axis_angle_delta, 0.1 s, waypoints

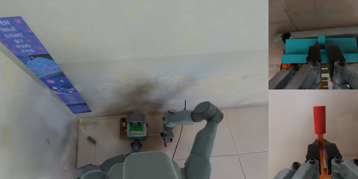R 251 -226 82, -34 2 -94, 6 100 0, 8. L 290 6 40, 54 -8 -84, 16 99 0, 8. Camera 64 36 1572, 41 -3 -91, -8 -100 -1

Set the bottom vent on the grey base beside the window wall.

right position: 0.0 0.0 0.0; rotation: -0.12 -0.64 -0.76 0.1; gripper: 0.0
left position: 0.5 0.3 0.0; rotation: -0.03 -0.02 1.00 1.4; gripper: 0.0
